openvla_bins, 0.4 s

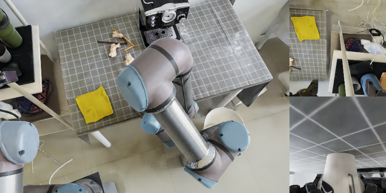R 120 -91 1061, 33 -67 67, -94 -33 13, 70. L -431 -39 641, -17 -10 98, -94 30 -13, 88. Camera 1743, 0 -36 -93

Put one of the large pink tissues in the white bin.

122 141 114 128 128 128 255 128 128 128 128 128 128 255
